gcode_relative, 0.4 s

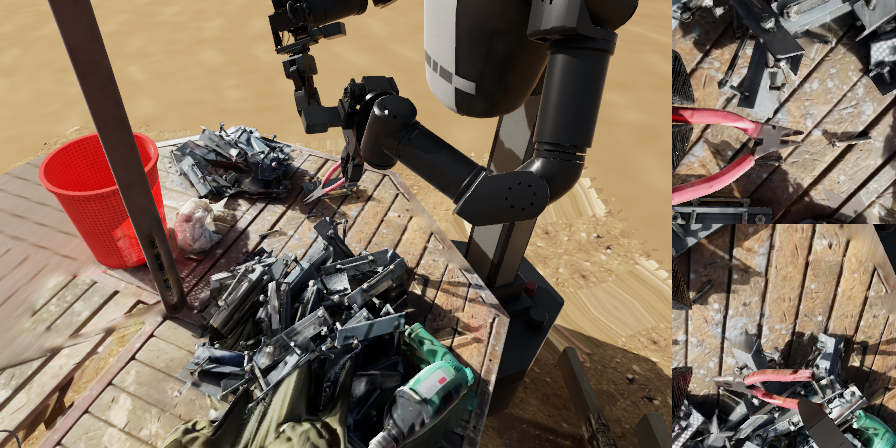R 300 -206 265, -3 57 -82, 60 66 44, 40. L 280 -27 219, 9 -29 -95, -10 -96 28, 12. Camera 621 812 892, -26 -70 -67, -94 35 0

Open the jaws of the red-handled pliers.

T1 G91 G1 X1.4 Y6.6 Z-0.7 A0.0 B0.0 C0.0 S38.6
T2 G91 G1 X13.2 Y-38.1 Z-0.6 A1.0 B5.2 C5.4 S0.0
